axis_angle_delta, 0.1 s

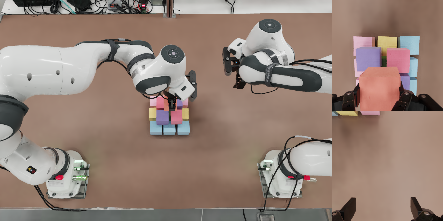R 385 -300 193, 0 0 -100, 100 1 0, 86. L 263 9 204, 0 0 -100, -100 -1 0, 56. Camera -93 29 1035, 35 0 -94, 0 -100 0

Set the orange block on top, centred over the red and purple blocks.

right position: 0.0 0.0 0.0
left position: 0.0 0.1 -2.1; rotation: 0.91 0.00 0.41 0.1; gripper: 1.7
